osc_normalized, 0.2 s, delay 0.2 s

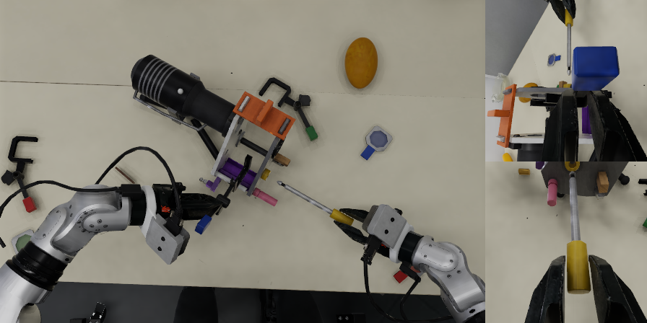R 237 -155 106, 42 76 -50, 88 -48 1, 16. L 240 61 185, 11 -88 -46, -60 31 -74, 8. Camera 144 13 840, 25 1 -97, 3 -100 0

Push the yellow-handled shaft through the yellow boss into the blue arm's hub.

[0.000, 0.000, 0.000, 0.000, 0.000, 0.000, 1.00, 0.096, -0.065, -0.087, 0.003, -0.002, 0.008, 1.00]
